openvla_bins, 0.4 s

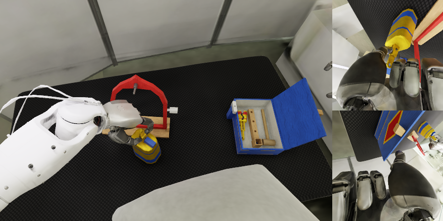R 526 -84 667, -52 26 81, -29 84 -46, 92, tips -58 -43 201, -57 -149 201, -20 -77 99, -1 -80 93, 17 -86 82. L -73 81 653, 29 59 75, 57 -74 37, 14, tips -43 85 194, -41 108 194, -21 76 101, -1 78 95, 16 83 83. Camera 780, 0 -47 -88

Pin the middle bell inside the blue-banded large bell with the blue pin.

141 127 135 127 136 124 251 128 128 128 128 128 128 128 128 128 128 128 128 128 128 128 128 128 128 128 128 128 0 128 128 128 128 128 128 128 128 128 128 128 128 128 128 128
